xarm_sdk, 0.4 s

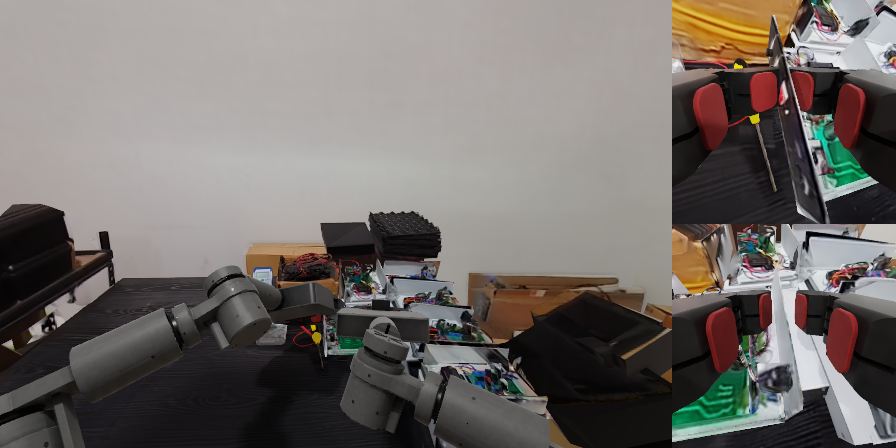R 891 -118 107, 89 -11 -44, -11 -99 3, 36. L 900 28 87, 74 -34 -59, -20 -94 29, 2. Base. Camera 116 1 586, 96 1 -28, 1 -100 3
right.set_servo_cartesian([891.4, -117.9, 107.0, 176.6, -63.6, -3.5])
right.set_gripper_position(292)
left.set_servo_cartesian([900.3, 27.9, 86.8, 153.8, -49.0, 8.6])
left.set_gripper_position(18)
base.move(0.0, 0.0, 0.0)

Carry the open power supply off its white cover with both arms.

right.set_servo_cartesian([891.1, -116.3, 107.8, 176.6, -63.6, -3.5])
right.set_gripper_position(333)
left.set_servo_cartesian([899.5, 25.8, 87.4, 153.6, -49.1, 8.6])
left.set_gripper_position(5)
